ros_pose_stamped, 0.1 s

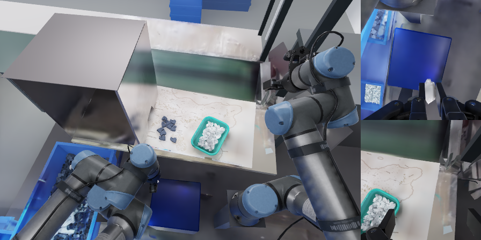R 375 -371 433, 48 -2 -88, -1 -100 1, 88. L 76 114 161, 0 0 -100, 99 12 0, 15. Camera -147 -7 1035, 52 2 -85, 3 -100 0
right_pose: {position: {x: 0.3753, y: -0.3709, z: 0.4325}, orientation: {x: 0.969, y: -0.001, z: 0.247, w: 0.008}}
right_gripper: {position: 0.0876}
left_pose: {position: {x: 0.0762, y: 0.1136, z: 0.1612}, orientation: {x: 0.663, y: 0.749, z: 0.001, w: 0.002}}
left_gripper: {position: 0.0152}

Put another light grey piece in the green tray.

left_pose: {position: {x: 0.0841, y: 0.1089, z: 0.1656}, orientation: {x: 0.665, y: 0.747, z: 0.001, w: 0.002}}
left_gripper: {position: 0.0000}
